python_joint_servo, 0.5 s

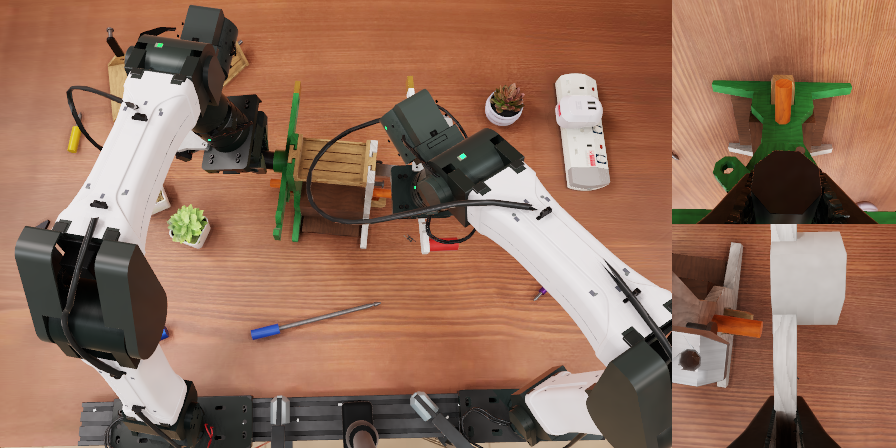R joints 31 91 72 -56 6 28, 296 -98 139, 27 3 -96, 2 -100 -3, 8. L joints -12 109 96 -74 18 -94, 353 125 152, -1 -31 -95, 99 -13 3, 24. Camera 27 19 880, 30 0 -95, -3 -100 -1
right.servo_j([0.542, 1.583, 1.248, -0.983, 0.107, 0.494])
right.gripper.move(0.008)
left.servo_j([-0.214, 1.898, 1.667, -1.283, 0.312, -1.641])
left.gripper.move(0.024)

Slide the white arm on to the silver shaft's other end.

right.servo_j([0.681, 1.557, 1.248, -1.057, 0.193, 0.771])
right.gripper.move(0.000)
left.gripper.move(0.000)
